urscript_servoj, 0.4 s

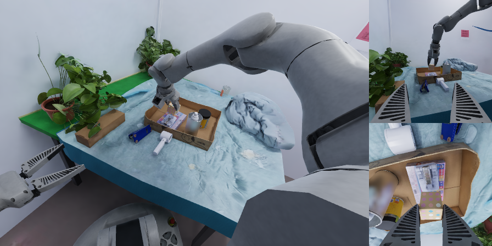R joints 36 -21 -139 -75 2 -23 54, 581 -292 157, 44 -40 -80, 77 62 11, 56. L joints 87 71 34 -93 -59 -47 -35, 285 158 169, 57 -82 0, -82 -57 0, 110. Base. Head -24 41. Camera -110 0 632, 68 -40 -61, -35 -91 20
servoj([0.6220, -0.3616, -2.4308, -1.3163, 0.0273, -0.3976, 0.9366]) # right
rq_move(136) # right
servoj([1.5169, 1.2370, 0.5940, -1.6236, -1.0271, -0.8189, -0.6142]) # left
rq_move(22) # left
set_base([0.000, 0.000, 0.0000])
set_head([-0.4204, 0.7178])

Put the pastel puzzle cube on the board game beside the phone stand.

servoj([0.5442, -0.3096, -2.4818, -1.0199, -0.0659, -0.0776, 0.8776]) # right
rq_move(148) # right
set_base([0.000, 0.000, -0.0004])
set_head([-0.4203, 0.7162])
